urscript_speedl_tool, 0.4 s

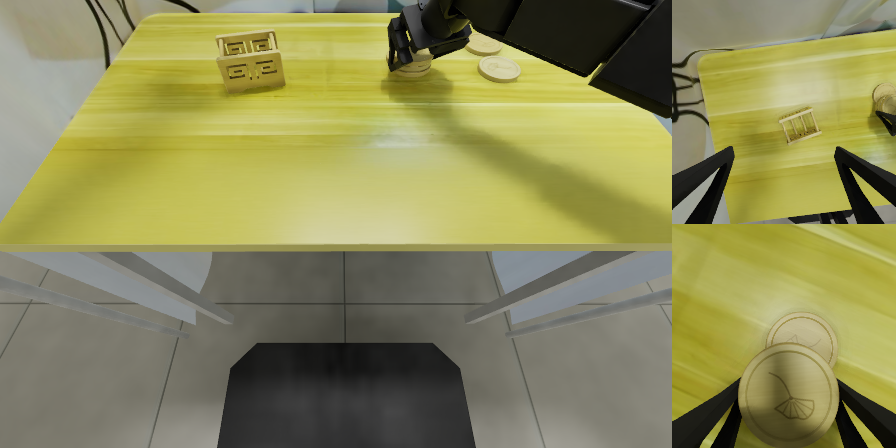R 139 285 512, -19 88 44, 92 -1 40, 76. L -197 38 523, 5 95 31, 99 -1 -13, 99. Base. Camera 310, 0 87 49, 100 0 0

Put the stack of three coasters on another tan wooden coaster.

speedl(in_tool([0.000, 0.000, 0.001, -0.01, 0.02, -0.01]), a=5) # right
rq_move(93) # right
speedl(in_tool([0.000, 0.000, 0.000, 0.00, 0.00, 0.00]), a=5) # left
rq_move(2) # left
set_base([0.000, 0.000, 0.000])
